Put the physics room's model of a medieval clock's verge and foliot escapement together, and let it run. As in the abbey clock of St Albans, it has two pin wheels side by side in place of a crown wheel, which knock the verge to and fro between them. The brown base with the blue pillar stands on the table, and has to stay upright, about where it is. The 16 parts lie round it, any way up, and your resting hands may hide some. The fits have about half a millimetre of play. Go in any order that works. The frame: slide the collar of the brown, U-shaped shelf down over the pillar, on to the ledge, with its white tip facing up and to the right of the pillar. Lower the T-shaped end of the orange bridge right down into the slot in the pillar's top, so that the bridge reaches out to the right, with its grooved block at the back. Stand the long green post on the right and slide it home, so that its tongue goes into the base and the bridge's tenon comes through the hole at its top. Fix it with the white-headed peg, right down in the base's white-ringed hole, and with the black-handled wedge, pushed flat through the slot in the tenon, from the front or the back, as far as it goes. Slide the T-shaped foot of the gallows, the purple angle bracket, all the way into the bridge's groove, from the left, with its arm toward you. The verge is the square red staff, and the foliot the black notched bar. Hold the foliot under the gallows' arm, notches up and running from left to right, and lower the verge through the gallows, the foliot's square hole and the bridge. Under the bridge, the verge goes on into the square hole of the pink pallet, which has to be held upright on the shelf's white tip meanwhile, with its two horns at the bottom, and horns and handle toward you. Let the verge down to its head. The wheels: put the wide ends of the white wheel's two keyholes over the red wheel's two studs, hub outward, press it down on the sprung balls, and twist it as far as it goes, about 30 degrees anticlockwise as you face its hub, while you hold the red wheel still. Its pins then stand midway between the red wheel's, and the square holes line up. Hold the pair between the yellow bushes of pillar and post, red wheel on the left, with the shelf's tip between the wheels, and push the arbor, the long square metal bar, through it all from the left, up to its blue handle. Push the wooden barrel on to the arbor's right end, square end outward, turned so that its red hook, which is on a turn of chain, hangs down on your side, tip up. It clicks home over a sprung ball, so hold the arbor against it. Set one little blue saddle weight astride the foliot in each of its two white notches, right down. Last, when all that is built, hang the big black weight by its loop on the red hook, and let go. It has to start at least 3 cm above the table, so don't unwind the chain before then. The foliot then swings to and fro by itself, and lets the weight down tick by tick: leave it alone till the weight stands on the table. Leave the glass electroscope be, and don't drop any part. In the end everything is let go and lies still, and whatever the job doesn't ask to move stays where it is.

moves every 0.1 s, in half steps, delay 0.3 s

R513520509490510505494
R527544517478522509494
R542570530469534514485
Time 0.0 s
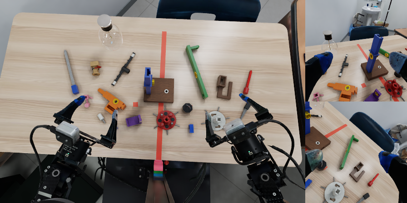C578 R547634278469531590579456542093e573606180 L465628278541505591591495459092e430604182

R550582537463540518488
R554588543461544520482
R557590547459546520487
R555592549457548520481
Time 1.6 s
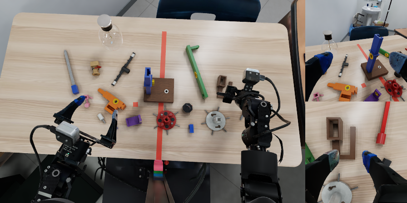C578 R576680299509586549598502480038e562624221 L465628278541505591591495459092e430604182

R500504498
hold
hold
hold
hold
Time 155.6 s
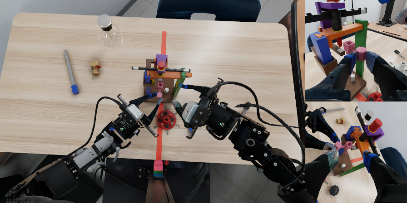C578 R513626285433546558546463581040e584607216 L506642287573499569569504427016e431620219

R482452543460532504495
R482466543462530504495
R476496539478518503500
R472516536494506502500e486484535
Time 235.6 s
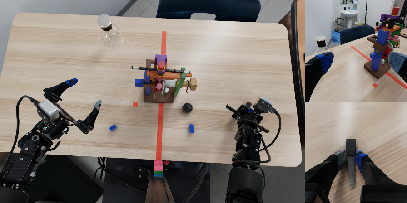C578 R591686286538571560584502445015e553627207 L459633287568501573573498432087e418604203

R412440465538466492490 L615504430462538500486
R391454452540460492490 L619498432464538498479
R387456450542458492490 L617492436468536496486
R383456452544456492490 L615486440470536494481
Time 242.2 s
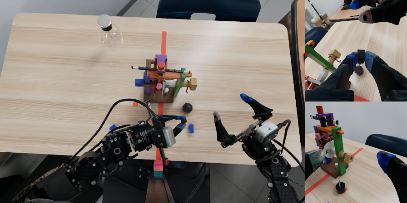C578 R553633281446498584584502554091e576610188 L524638267590524536526537411011e433621217

Re518482509 L506498506538504508490
Re523480511 L506496508549504511490
L508496508555504513490
L510496507557506513490
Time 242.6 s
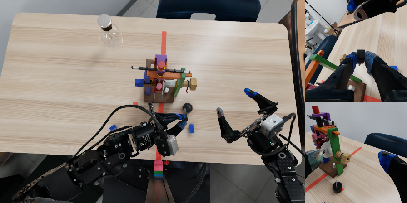C578 R554633282445499584584502555092e579608191 L524638268589521540522558421011e433621218

L510496507559506515490
L509496510557504515490
Re516484509 L509496510553504513490
Re518482509 L509498516540504508490
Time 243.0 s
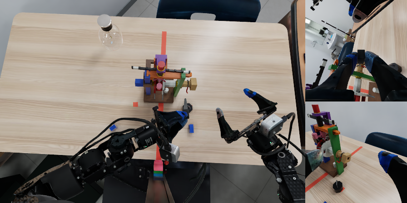C578 R553634282445500583583502555092e581606192 L525638270589513544512586450011e434622220

L507498522528504505490
L504498530514502503490
L502496532
L503496522
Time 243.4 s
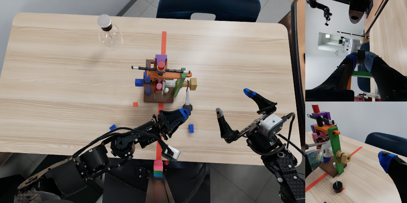C578 R553634282445500583583502555092e583604193 L526638273589506545503598483011e435622223

L503496510
hold
hold
hold
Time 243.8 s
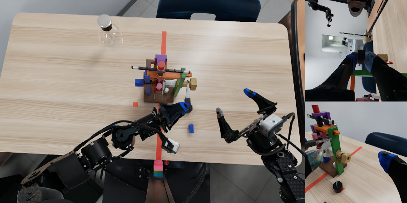C578 R553634282445500584584502555092e583604193 L527638277589505545502599485011e436622225

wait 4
L500500502508500500490
L500500504514500499490
L500502506516500499490
L500502506516500501490
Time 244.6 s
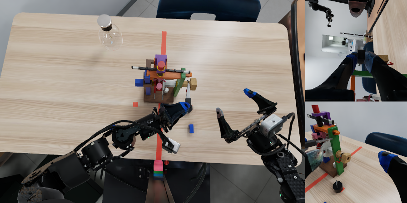C578 R553634282445500584584502555092e583604193 L527637277589504545502599486011e437623225

L500502506516500501490
L502502506516500499490
L502502502510500499490
hold
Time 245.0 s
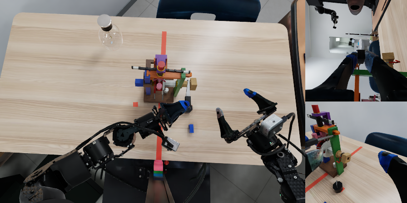C578 R553634282445500584584502555092e583604193 L527637279589499545502600497011e437623225

hold
hold
L500502504
L501502510498498500490
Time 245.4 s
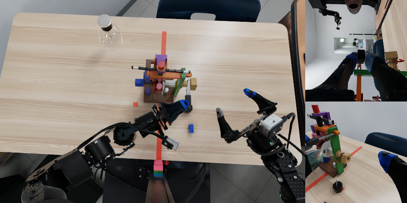C578 R553634282445500584584502555092e583604193 L527637279589497545503600502011e438623226

L501500514
L501498514
L497500518
L497500518
L497500514
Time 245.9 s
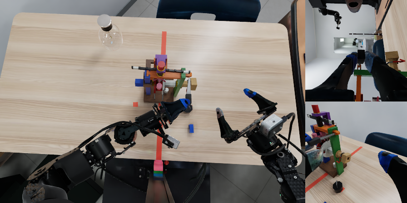C578 R553634282445500584584502555092e583604193 L527637281589497546503600502011e439624227

L497500510
L496500508
L496500508
L496500508
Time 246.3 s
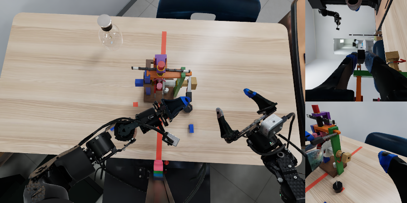C578 R553634282445500584584502555092e583604193 L527637282590497544503600502011e439624228

L494500508
L496500508
L496500508
L496500506
L496500506
L496500504
L496500504
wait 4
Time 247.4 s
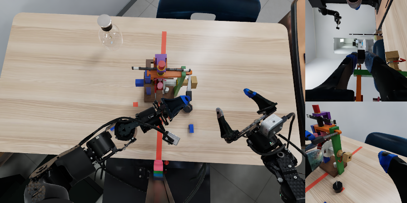C578 R553634282445500584584502555092e583604193 L527637283589497545503600502011e440624228

L504502494498496500490
L506504492498494500490
L507502486498494500490
L513502477498498498490
L511500481
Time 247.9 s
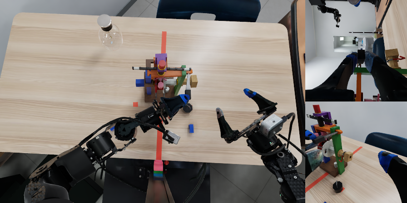C578 R553634282445500584584502555092e583604193 L527637284588497548502600502011e440624228

L509500487
L508500494
L508500498
L506502500
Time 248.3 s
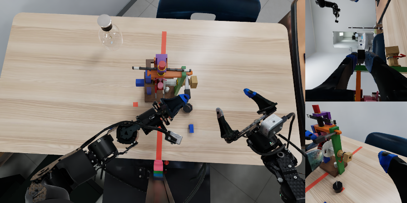C578 R553634282445500584584502555092e583604193 L527638284585497552502600501011e440624226

L506502502
L506502498
L506502494
L506502492
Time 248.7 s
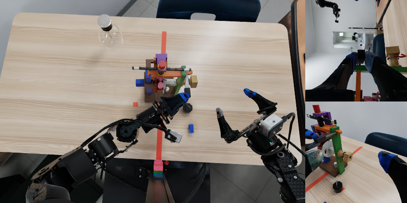C578 R553634282445500584584502555092e583604193 L527637285586497552503600501012e441624227

L506502492
L506502492
L504500494
L504500494
L504500496
L502500496
L502500496
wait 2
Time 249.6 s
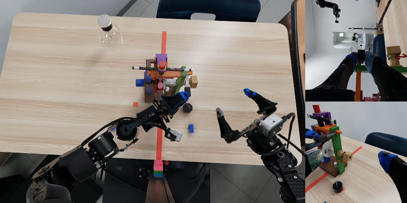C578 R553634282445500584584502555092e583604193 L527637286586497551503600501012e441624228

L504500502
L508500504
L506500508
L505500512
L503498514
L500500500
L500500500
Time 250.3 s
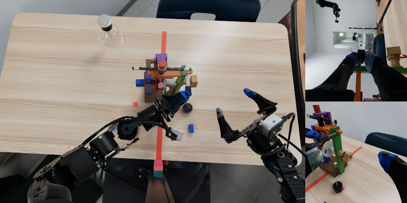C578 R553634282445500584584502555092e583604193 L527637287586497552503600501012e442625228

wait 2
L504498502500498500490
L506498504498496500490
L504498508
L503498512
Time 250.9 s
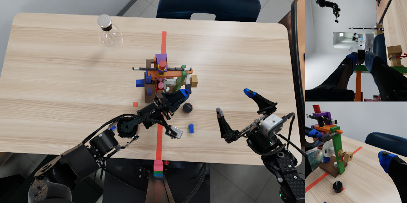C578 R553634282445500584584502555092e583604193 L527637288586497551503600501012e442625229

L503498510
L503498512
L501498514
L503498512
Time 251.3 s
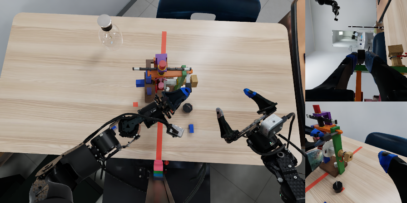C578 R553634282445500584584502555092e583604193 L528637289585497553503600500012e443625229

L501498514
L501498518
L499498516
L500500500500500500490
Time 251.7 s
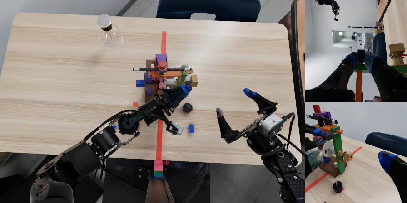C578 R553634282445500584584502555092e583604193 L528637291585497552503600500012e443625230

L500500500
hold
hold
hold
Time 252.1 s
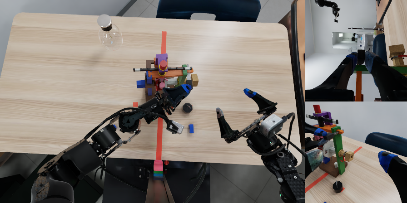C578 R553634282445500584584502555092e583604193 L528637291586497551503600500012e444625231

L498500502500500500514
L500500502
hold
L498500504500498500495
L498498502500498500504
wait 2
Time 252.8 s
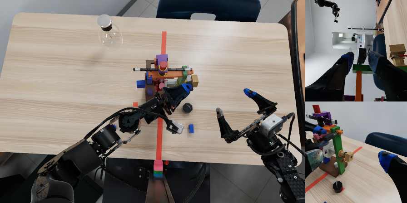C578 R553634282445500584584502555092e583604193 L528637291586497551503600500023e444625231

hold
hold
hold
L496500496
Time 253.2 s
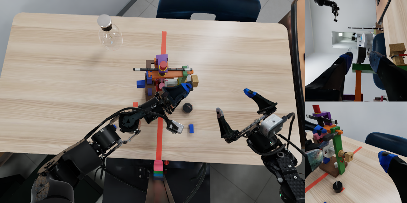C578 R553634282445500584584502555092e583604193 L528637291586497551503600500028e443625231

L490500495
L479500487
L469506484
L469506484
L477506487
L483504489
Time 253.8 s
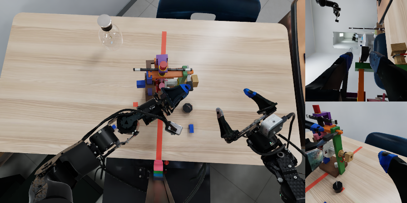C578 R553634282445500584584502555092e583604193 L527636290586497551504600500028e442624230

L484504491
L484504491
L484504491
L483502489
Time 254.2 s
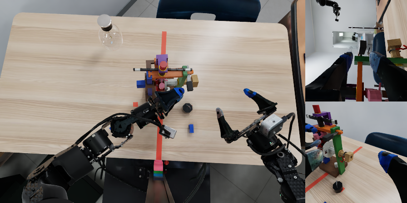C578 R553634282445500584584502555092e583604193 L523637288586497551503600500028e438623227

L483502489
L488502493
L494504496
hold
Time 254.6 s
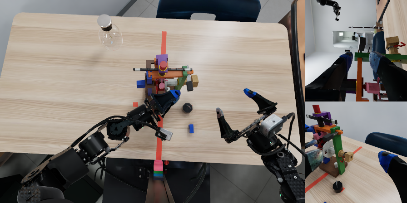C578 R553634282445500584584502555092e583604193 L520637286586497552503600500028e436622226

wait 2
L506502496494492496495
L516500493490482493495
L523500485485476489491
L529498478483474487493
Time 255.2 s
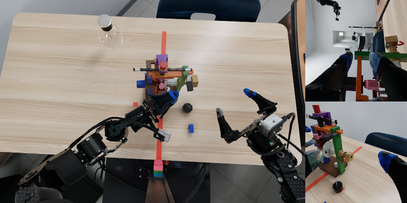C578 R553634282445500584584502555092e583604193 L519637286585497553503600500027e436622225

L525500479485480489494
L523498481487486491500
L519498485487484491495
L523498483487482489500
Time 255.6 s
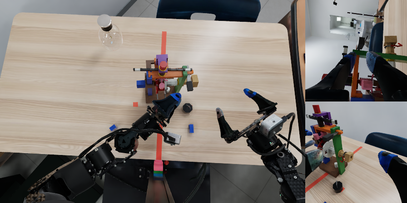C578 R553634282445500584584502555092e583604193 L521637284574498567510599492017e440625220

L525500483487482489495
L523500483487482489500
L519500489490486493500
L516500493490490495500
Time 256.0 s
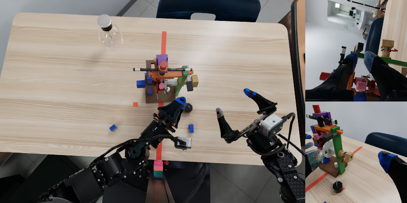C578 R553634282445500584584502555092e583604193 L524637282565499576517598487011e445627215

L508502504494494496493
L507500510498498498493
L503500514
L501498518500498498500
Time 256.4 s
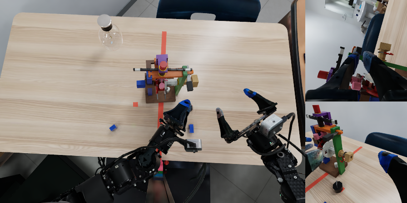C578 R553634282445500584584502555092e583604193 L527637281558501582524596482003e451629212

L501498518
L503498514e501500518
L502496508e499500516
L502496504
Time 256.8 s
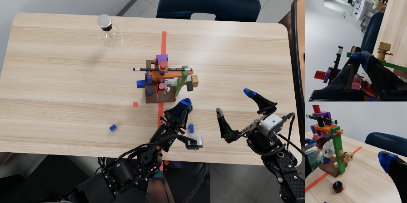C578 R553634282445500584584502555092e583604193 L527638283557502582524595481000e452629212

hold
hold
hold
hold
